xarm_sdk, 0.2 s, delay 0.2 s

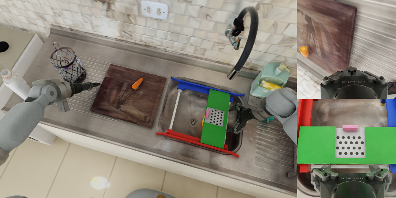R 557 -184 122, 1 31 -95, 100 -1 0, 102. L 574 480 137, 65 -37 -67, -6 85 -53, 0. Camera 173 102 1025, 40 11 -91, 27 -96 0
right.set_servo_cartesian([556.7, -184.3, 121.9, 179.8, -18.0, 89.6])
right.set_gripper_position(849)
left.set_servo_cartesian([573.8, 479.9, 136.8, -141.7, 31.7, -153.6])
left.set_gripper_position(0)

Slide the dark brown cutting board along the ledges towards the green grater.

right.set_servo_cartesian([556.6, -184.1, 122.0, 179.8, -18.0, 89.6])
right.set_gripper_position(850)
left.set_servo_cartesian([571.7, 449.1, 129.1, -141.8, 31.4, -153.7])
